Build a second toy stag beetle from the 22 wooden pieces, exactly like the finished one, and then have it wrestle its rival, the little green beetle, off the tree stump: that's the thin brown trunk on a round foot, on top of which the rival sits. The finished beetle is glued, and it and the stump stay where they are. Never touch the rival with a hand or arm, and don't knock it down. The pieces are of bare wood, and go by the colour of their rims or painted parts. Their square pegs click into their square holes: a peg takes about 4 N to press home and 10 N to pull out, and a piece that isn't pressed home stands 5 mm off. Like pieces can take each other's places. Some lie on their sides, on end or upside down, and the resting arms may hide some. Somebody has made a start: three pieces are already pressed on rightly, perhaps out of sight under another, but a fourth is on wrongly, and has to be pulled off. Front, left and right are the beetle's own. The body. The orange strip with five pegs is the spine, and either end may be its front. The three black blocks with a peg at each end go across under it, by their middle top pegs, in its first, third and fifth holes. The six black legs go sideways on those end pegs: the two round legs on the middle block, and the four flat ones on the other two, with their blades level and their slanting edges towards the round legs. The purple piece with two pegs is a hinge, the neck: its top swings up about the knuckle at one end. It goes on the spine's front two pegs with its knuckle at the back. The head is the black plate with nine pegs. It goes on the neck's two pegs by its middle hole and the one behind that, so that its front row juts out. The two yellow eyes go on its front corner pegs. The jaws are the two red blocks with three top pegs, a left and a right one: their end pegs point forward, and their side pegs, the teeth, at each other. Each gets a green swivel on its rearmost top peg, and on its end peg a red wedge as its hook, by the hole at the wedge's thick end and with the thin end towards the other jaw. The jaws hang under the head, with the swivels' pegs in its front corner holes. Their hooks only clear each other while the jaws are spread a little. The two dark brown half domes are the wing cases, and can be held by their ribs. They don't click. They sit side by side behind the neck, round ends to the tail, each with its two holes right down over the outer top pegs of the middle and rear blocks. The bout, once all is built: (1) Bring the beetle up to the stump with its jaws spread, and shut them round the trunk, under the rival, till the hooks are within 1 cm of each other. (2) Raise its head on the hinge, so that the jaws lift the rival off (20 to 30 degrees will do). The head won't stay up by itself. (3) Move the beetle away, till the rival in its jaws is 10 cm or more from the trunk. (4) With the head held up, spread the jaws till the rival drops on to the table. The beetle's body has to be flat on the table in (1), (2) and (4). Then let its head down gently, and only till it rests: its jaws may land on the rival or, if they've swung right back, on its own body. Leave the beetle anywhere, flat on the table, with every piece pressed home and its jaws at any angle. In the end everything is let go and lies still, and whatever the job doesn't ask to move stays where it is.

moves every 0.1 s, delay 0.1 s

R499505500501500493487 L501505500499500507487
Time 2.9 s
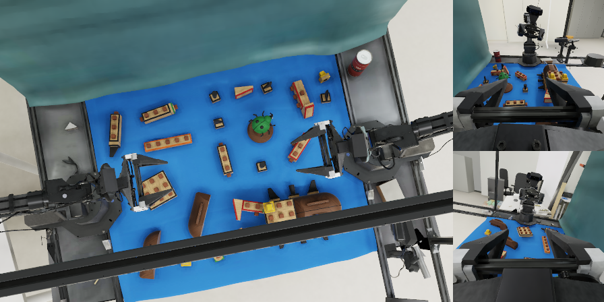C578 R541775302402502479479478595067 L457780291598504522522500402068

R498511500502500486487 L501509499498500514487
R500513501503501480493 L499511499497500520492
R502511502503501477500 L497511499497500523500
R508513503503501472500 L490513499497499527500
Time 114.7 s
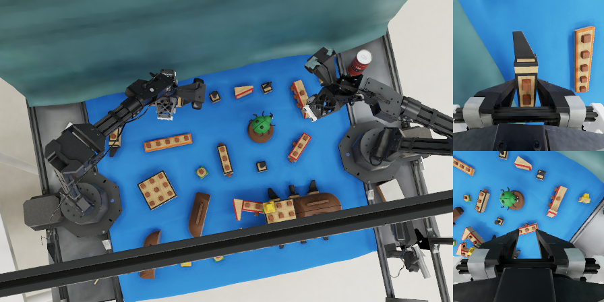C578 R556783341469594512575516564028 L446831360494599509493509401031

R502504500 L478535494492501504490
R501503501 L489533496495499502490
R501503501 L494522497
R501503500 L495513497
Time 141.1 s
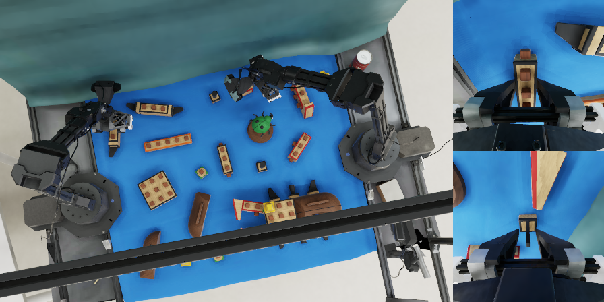C578 R533843378525596510462500593028 L401848340500600498600500501031

R500498499 L500502498
R500497499
R499497499 L500502499
R499498499
R499497500
R499497498
R500498499 L500502498
R499497500
L501502499
R500498499 L500501498
R499497499
R500498499 L500502498
R500498499
R499497500 L500502498
R500498500 L500502498
R499497499
R500498499 L500501498
R499498499 L500502498
R499497499
R499497499
R499497499499501500471 L500502498
R499497499499501500471 L500502498
R499497500500500501484
R498498501500500501495 L501501498
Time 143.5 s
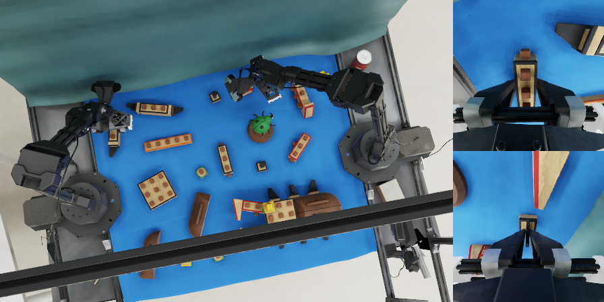C578 R534843378526596509463501593005 L401848340500600498600500501031

R497498501501500501495
R499498501500500501495 L501502499
R499497502 L500502498
R499498501 L500502498
R499497502 L500502498
R498497502 L501501499
R498497502 L501501498
R499497501
R499497502
R499498502
R499498501
R498497501 L500502498
R499497501
R499498502
R499497502
R499498501 L500502498
R499498502
R499498501
R498497501
R498497501
R499497502
R499498502
R499497502
R499498502
R499497502
R499497502 L500502499
R499497502
R499497501 L500489499
R499497502 L500477499
R499487502 L509465502502504498490
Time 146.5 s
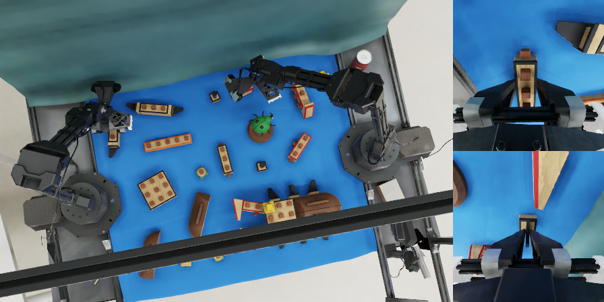C578 R534843378526596509463501593005 L401848339499600497600501501031

R499475501 L520457507505507496490
R500457500 L545459508508516491490
R501443501502500503495 L565464506509524487490
R512434492502500503495 L578467500510528484490
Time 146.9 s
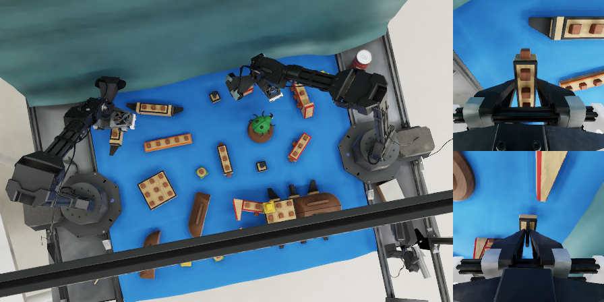C578 R535837377527596508463502593005 L409837339505600499599495487031

R522432485502500502495 L581467495510529482490
R522432470504494506495 L581464488511529482490
R519435459505489510495 L580463484511528481490
R501442444507479518495 L579461476511528481490
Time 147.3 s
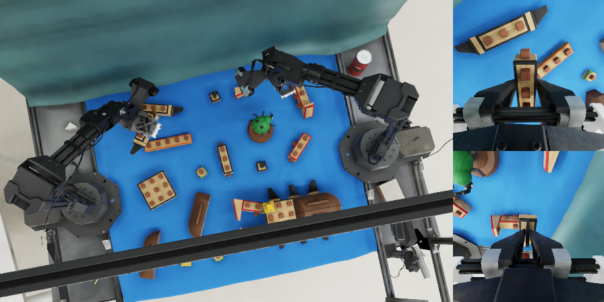C578 R541815371522597512462497592005 L435828335524597503585480452031

R488449437509472524495 L576459471510526480490
R479456433509468529495 L573457464510526480490
R478460431509467530495 L569455460509526480490
R480461430507466531495 L564454455508526480490
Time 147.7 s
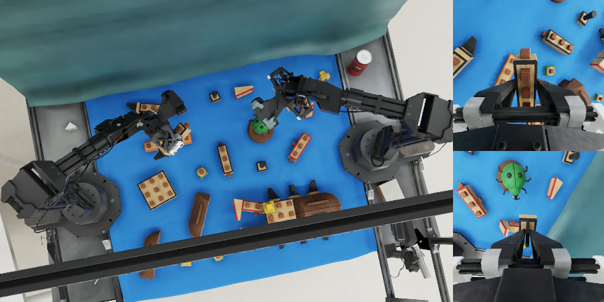C578 R538797350487596523438474574005 L460819323544590500558471424031

R483461429506466531495 L560453451507524480490
R488462428504467531495 L552454452507522480490
R491461428503468531495 L546454451506520481490
R488461430501471530495 L536458457505517483490
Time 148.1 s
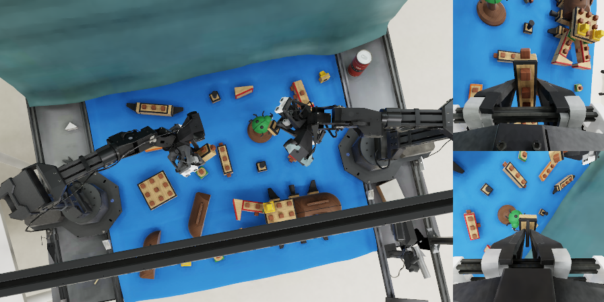C578 R533783325444581515430443543005 L478808306559580489526469409031

R483461432499473528495 L530461463504514485490
R466477453499482518495 L524464469503511486490
R451493473499492508495 L520466473503509487490
R448507486499499503495 L514474484502505491490
